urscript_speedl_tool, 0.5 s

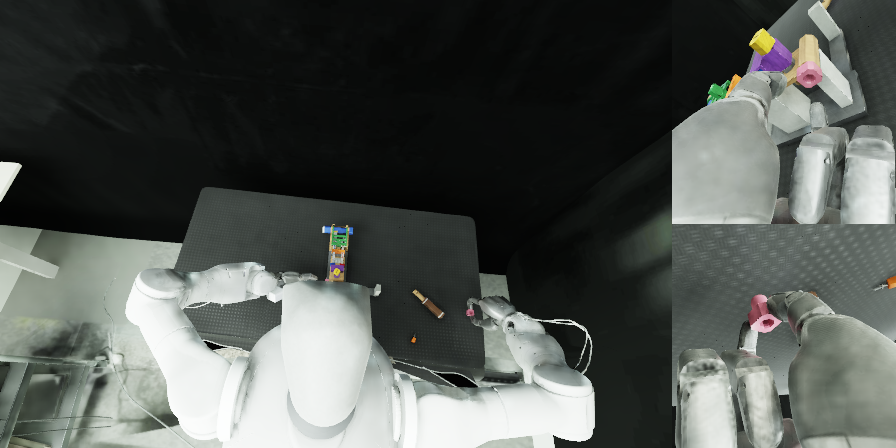R 511 1180 210, -26 97 1, -9 -1 -100, 20, tips -40 -83 194, -38 -109 194, -21 -77 97, -3 -80 91, 17 -87 79. L -51 1135 311, 100 3 -6, -3 100 -4, 33, tips -46 80 195, -43 119 195, -20 80 100, 0 82 92, 19 85 84. Camera 1242, 2 90 43, 100 -2 0

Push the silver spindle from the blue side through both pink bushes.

speedl(in_tool([-0.055, -0.076, -0.019, 0.16, -0.20, 0.24]), a=5) # right
rq_move(255) # right
set_thumb([0.000, 0.000, 0.000]) # right
set_index([0.000, 0.000, 0.000]) # right
set_middle([0.000, 0.000, 0.000]) # right
set_ring([0.000, 0.000, 0.000]) # right
set_little([0.000, 0.000, 0.000]) # right
speedl(in_tool([0.000, 0.000, 0.000, 0.00, 0.00, 0.00]), a=5) # left
rq_move(164) # left
set_thumb([0.000, 0.000, 0.000]) # left
set_index([0.000, 0.000, 0.000]) # left
set_middle([0.000, 0.000, 0.000]) # left
set_ring([0.000, 0.000, 0.000]) # left
set_little([0.000, 0.000, 0.000]) # left
